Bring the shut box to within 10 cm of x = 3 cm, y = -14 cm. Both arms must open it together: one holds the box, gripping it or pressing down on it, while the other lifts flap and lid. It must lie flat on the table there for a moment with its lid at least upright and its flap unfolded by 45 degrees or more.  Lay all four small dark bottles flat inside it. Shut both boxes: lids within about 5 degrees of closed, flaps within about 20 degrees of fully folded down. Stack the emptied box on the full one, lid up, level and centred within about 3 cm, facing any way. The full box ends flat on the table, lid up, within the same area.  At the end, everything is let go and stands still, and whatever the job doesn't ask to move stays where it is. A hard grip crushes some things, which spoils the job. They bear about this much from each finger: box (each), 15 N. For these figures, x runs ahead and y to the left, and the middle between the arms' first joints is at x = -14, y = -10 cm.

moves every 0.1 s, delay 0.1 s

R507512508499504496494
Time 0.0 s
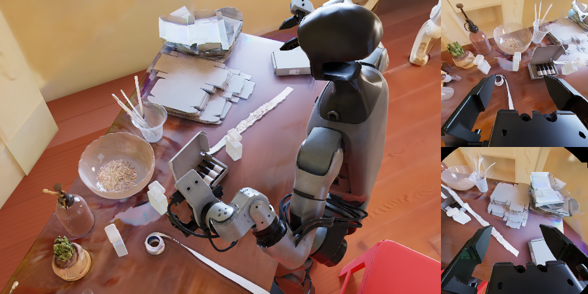C555 R539707488419559505508503600082e598703463 L477712363448561560573496568082e530708334

R513524515498509492494
R514525517498510492500
R514525518498510491500
R516528520498511490500
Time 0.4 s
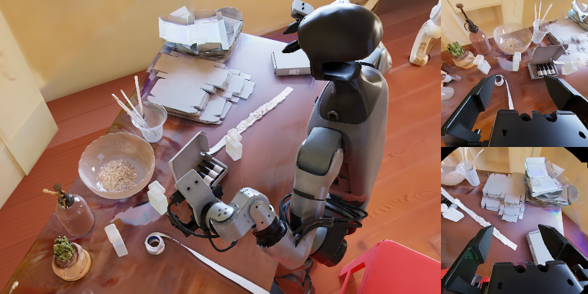C555 R542714491425565510517505598077e600703461 L477712363448561560573496568082e530708334

R514525518498510491500
R515526518498510491500
R517528519498511490500
R515526518498510491500
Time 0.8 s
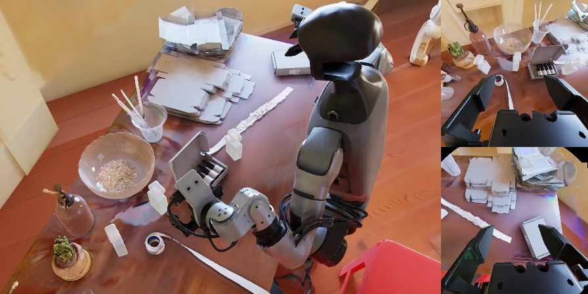C555 R548723497434574516530505595077e601703461 L477712363448561560573496568082e530708334

R515526518498510491500
R515525518498510491500
R515524517499510491500
R509516511499506494500
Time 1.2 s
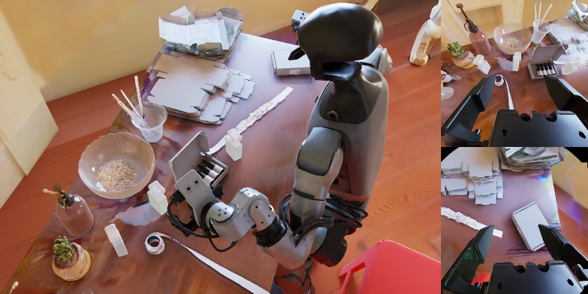C555 R553733503445581521542505591077e600704461 L477712363448561560573496568082e530708334

R507512510500505496500
R507511509500504496500
R507510510500504496500
R506509508500504496500
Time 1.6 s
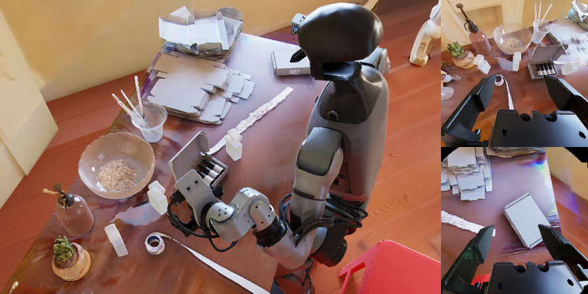C555 R556738506451584523548504588077e599704461 L477712363448561560573496568082e530708334

R504506507500503497500
R503505507501502497500
R503504506501502498500
R503503507501502498500
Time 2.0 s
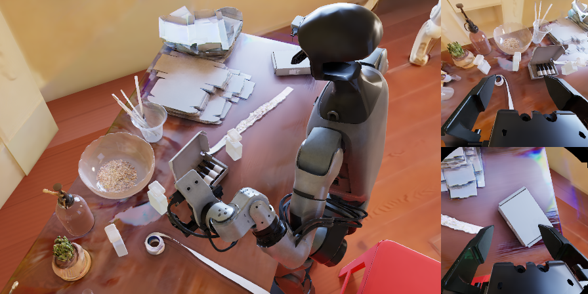C555 R558741508456586524551503586077e597705462 L477712363448561560573496568082e530708334

R503503506501502498500
R502503505
R501500504
R499499502
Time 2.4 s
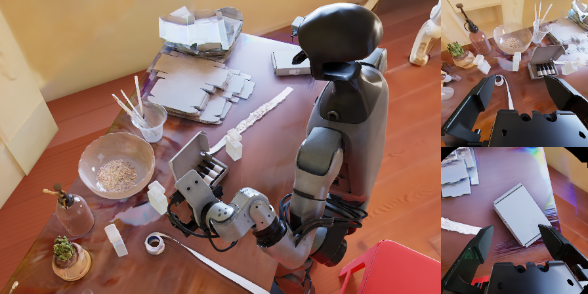C555 R559743509458587524553502585077e597705462 L477712363448561560573496568082e530708334

R499498502
R499498502
R498497502
R499498502
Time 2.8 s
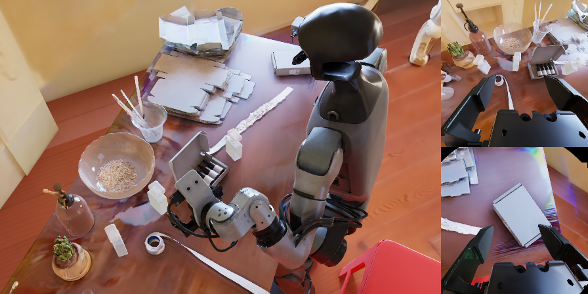C555 R559743509458587525553502585077e597705462 L477712363448561560573496568082e530708334

R499498501
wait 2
R487503508
R475507515501499501500
R480508513
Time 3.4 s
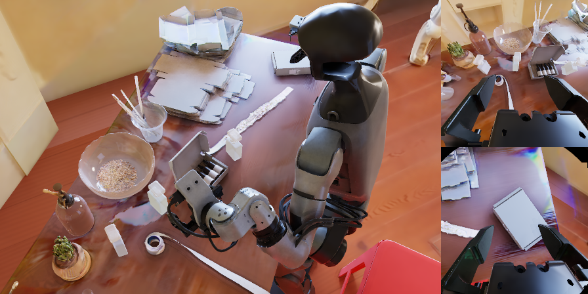C555 R556743511457586526553501585077e595705463 L477712363448561560573496568082e530708334

R482512512500498500500
R476512515
R479510512
R480512512500498500500
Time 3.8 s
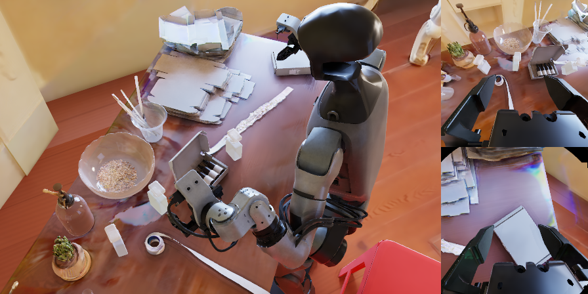C555 R546745517454585526551501586077e586704467 L477712363448561560573496568082e530708334

R477513514501497500500
R478509512
R493518504
R501523500
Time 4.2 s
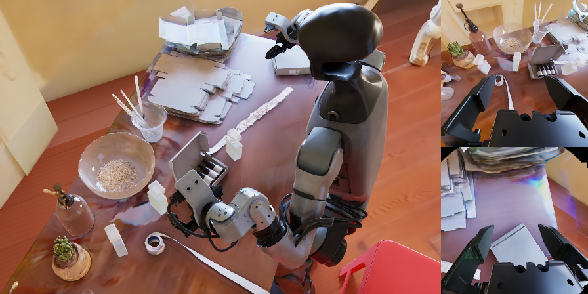C555 R539748521453585526549501587077e577702469 L477712363448561560573496568082e530708334

R499519499
R497514499
R500507496
R502503493
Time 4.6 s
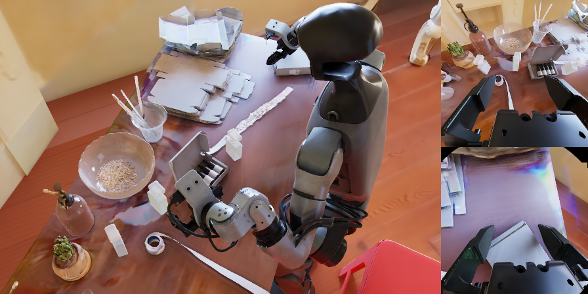C555 R541754521455585526549500587077e577703469 L477712363448561560573496568082e530708334

R506499489499492499500
R509499485497486497500
R512499480496480495500
R511499477496478494500
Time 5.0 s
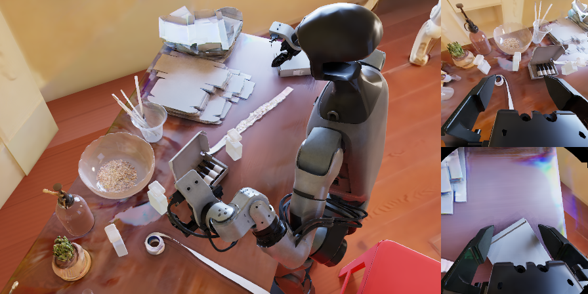C555 R545754518455587521541499591077e581703468 L477712363448561560573496568082e530708334

R510499475497477494500
R510499475497477493500
R511500474498477493500
R512500473498477493500
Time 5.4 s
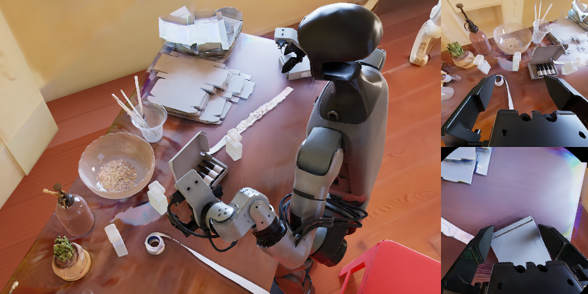C555 R549754511459591507516500599076e588702468 L477712363448561560573496568082e530708334

R512500473499477494500
R512500473500477494500
R512499474500477495500
R513499475500477495500
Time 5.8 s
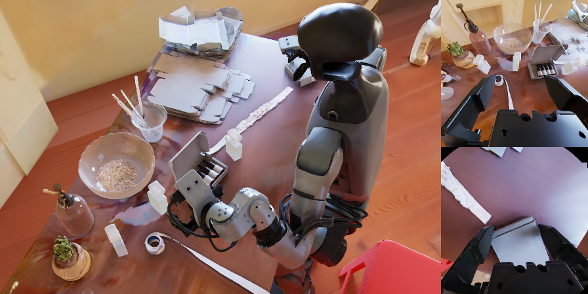C555 R555754502466594496489500599076e595701466 L477712363448561560573496568082e530708334

R513498476501477496500
R514498477501477497500
R515498478501477497500
R516498481502477498500
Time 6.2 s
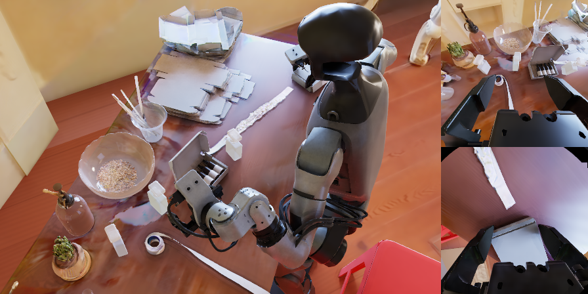C555 R561754494475596488463501593076e601698464 L477712363448561560573496568082e530708334

R516497483502477498500e516482498
R516497483502477498500e515481499
R508495487500486500500
R501495490498494502500
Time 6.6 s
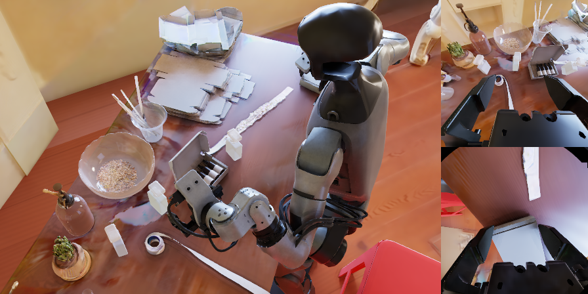C555 R568753488484598486439501579076e607692463 L477712363448561560573496568082e530708334

R497486498499500502478
R497478502499501502478
R502481512504497498487
R507488521508492495500e496482509
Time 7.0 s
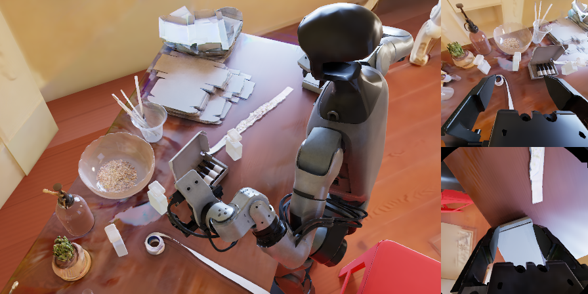C555 R568749488484598486436501577056e608689464 L477712363448561560573496568082e530708334

R514496529512488492500e494483510
R519501531512488491500
R519503531512488491500
R520503533512488491500
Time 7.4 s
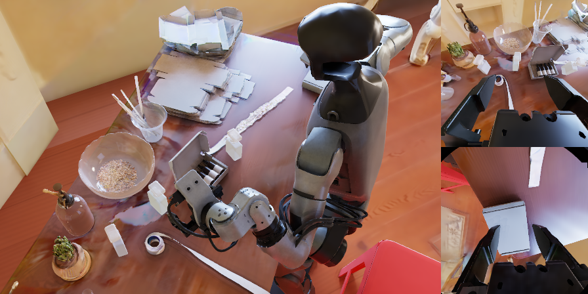C555 R571747497494600497425497566055e606684467 L477712363448561560573496568082e530708334

R521504534513488490500
R521504534513488490500
R520504531512488490500
R519504527510490491500
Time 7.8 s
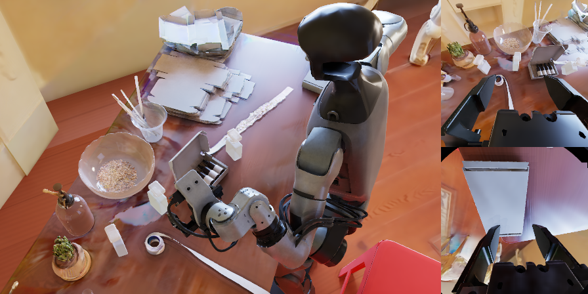C555 R576747508503599513414496551055e603683469 L477712363448561560573496568082e530708334

R518504522508493492500
R513503514505497495500
R511502512504497496500
R510501511504497496500
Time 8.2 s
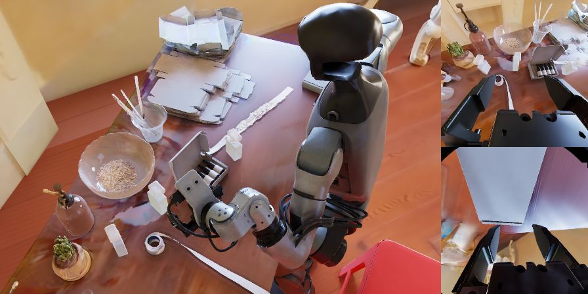C555 R580749515508597522409498542055e601684470 L477712363448561560573496568082e530708334

R510501511504497496500
R509501510504498497500
R508501510503499497500
R508500509503499497500
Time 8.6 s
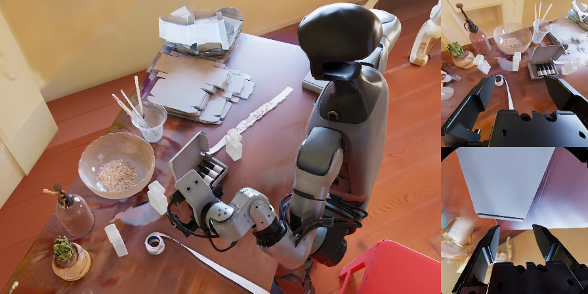C555 R581749518510596527407499537055e600684471 L477712363448561560573496568082e530708334

R509501508503499497500
R509502507502499498500
R507501505
R505501503
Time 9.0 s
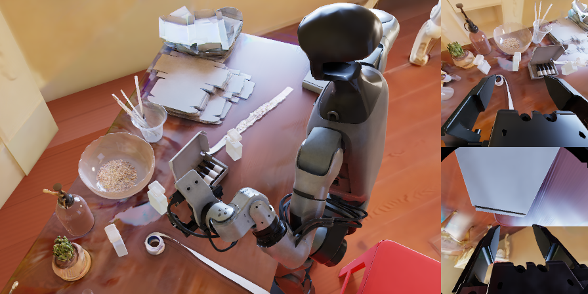C555 R583749520511595531406500534055e599684471 L477712363448561560573496568082e530708334

R505501500
R505501500
R504500500
R503500501
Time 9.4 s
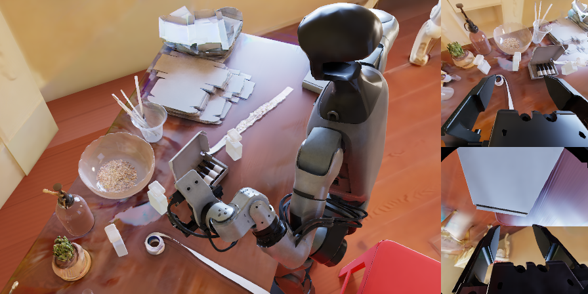C555 R583750520512594531406501534055e599684471 L477712363448561560573496568082e530708334

R502500501
R502500501
hold
hold
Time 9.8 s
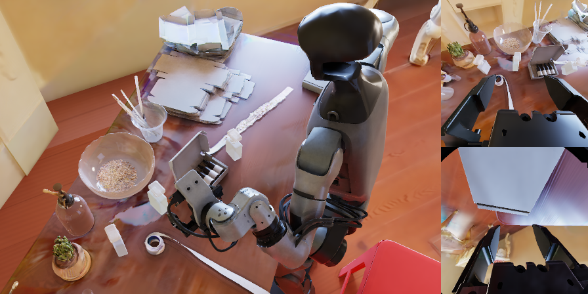C555 R584749521513594531406501535055e599684471 L477712363448561560573496568082e530708334

hold
R507500497499508501500
R515500495498515501500
R517504495498517501500
R512508496498514502500
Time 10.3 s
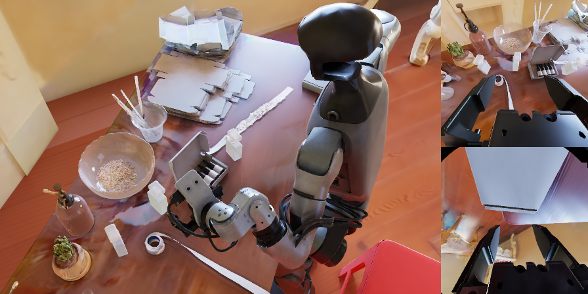C555 R588750520515595528410501544055e600685471 L477712363448561560573496568082e530708334

R507515497499508501500
R505519499500504500500 Le504495494
R499515494499499499500 Le504494494
R497507489498496499500 L500498501
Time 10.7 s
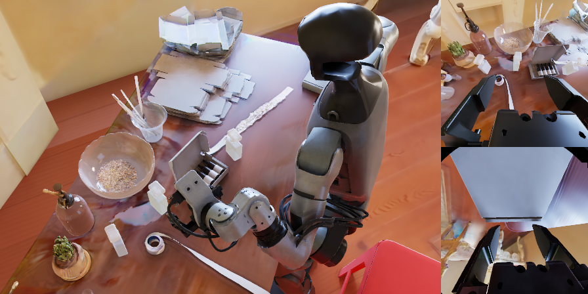C555 R588755518515596525415499553055e599688470 L477712363448561559573496568082e531708333

R489501484495492501500 L499498501
R480499481492490504500
R475499474487488506500
R474500467485487507500
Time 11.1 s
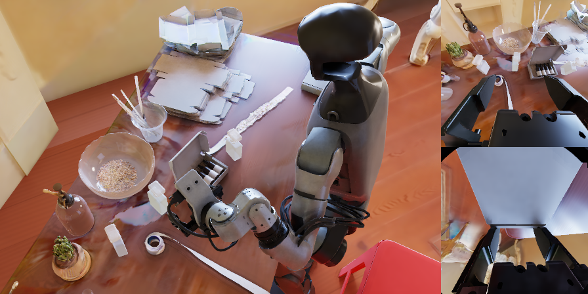C555 R585756514512597520412501547055e600688469 L477712363448560560573495568082e531707333

R475500462483488507500
R476499459482489507500
R482499470487493506500 Le503496496
R485499469487495506500 Le503496496
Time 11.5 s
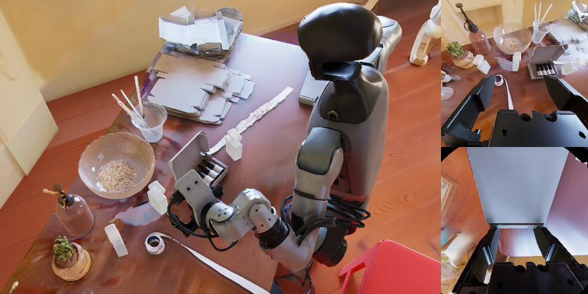C555 R578756502502600502406501535055e601687469 L477712363448561560573496568082e532707332

R485499465485496505500
R487499469487497505500
R487499467486498505500
R488499463484500505500
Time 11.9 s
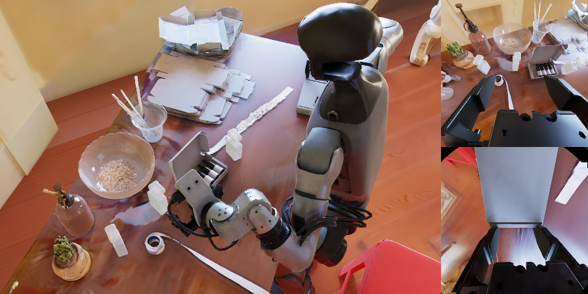C555 R573755492497599487405501532055e602687469 L477712363448561560573496568082e532706331

R489499469487500505500
R492499474489503505500
R495499476491506504500
R494499473490509504500
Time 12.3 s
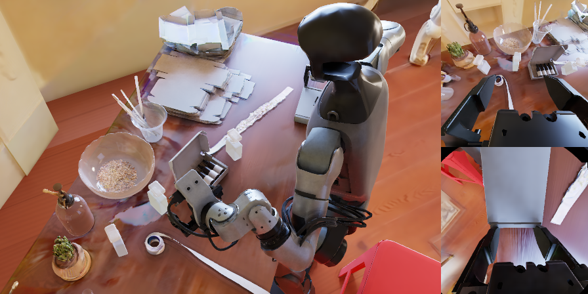C555 R571755482492596474406501534055e603688467 L477712363448560560573496568082e532706331

R493498473490509505500
R491498474490510506500
R491499475490511506500
R491498475490512507500 Le503496496
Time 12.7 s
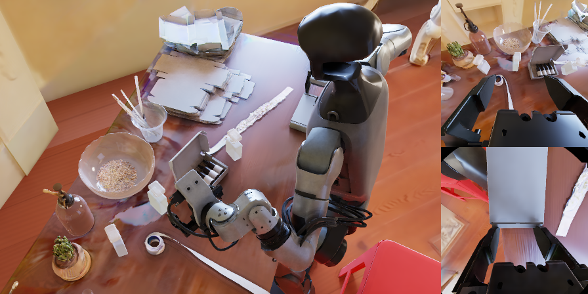C555 R570755474484592464410502545055e607688465 L477712363448561560573496568082e532706331

R492498475490512507500 Le503495495
R490497474491513507500
R490498474491515507500
R490498474492516508500
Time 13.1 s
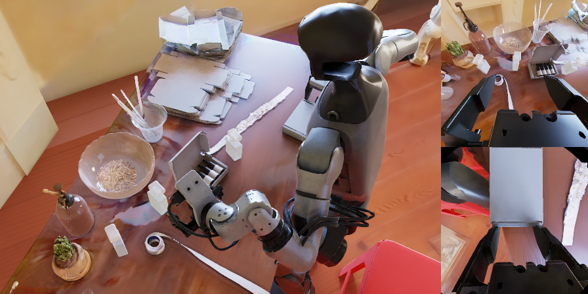C555 R568755466472587459418501558055e611689461 L477712363448561560573496568082e533705330

R490498474492517508500
R488497474492517509500 L505502501500503500460
R486497474492518509500 L510505504500506500460
R486497475493518509500 L514506506500508501460
